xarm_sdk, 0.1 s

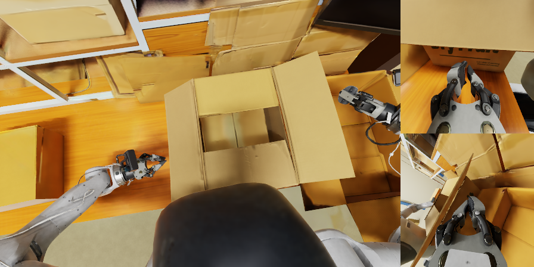R 424 -477 321, 73 65 -21, 41 -66 -63, 0. L 333 128 134, 17 -99 -2, -99 -17 -1, 0. Camera 190 13 950, 27 -4 -96, -16 -99 0
right.set_servo_cartesian([423.6, -477.5, 320.7, -108.3, -48.7, -34.2])
right.set_gripper_position(0)
left.set_servo_cartesian([333.2, 127.9, 134.4, -153.3, -89.0, -106.8])
left.set_gripper_position(0)

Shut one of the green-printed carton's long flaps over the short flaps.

right.set_servo_cartesian([423.6, -477.6, 320.9, -108.5, -48.6, -34.1])
right.set_gripper_position(4)
left.set_servo_cartesian([334.7, 91.2, 133.6, -159.6, -89.2, -100.6])
left.set_gripper_position(4)
